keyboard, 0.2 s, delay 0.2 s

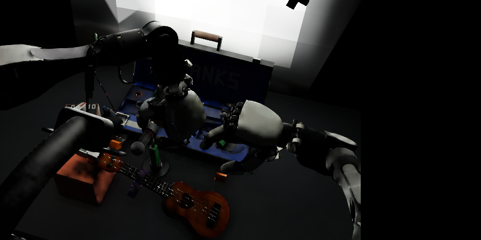R 75 766 535, -75 43 -50, -65 -60 47, 48, tips -48 -108 67, -47 -34 73, -30 -74 2, -42 -74 -12, -52 -71 -29. L -66 784 614, -65 75 10, 65 62 -43, 29, tips 11 -96 77, 11 -41 79, 18 -73 14, 36 -72 6, 55 -70 -2. Camera 938, 0 77 64, 100 0 0

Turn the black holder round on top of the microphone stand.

R> x3 L> w1 x14
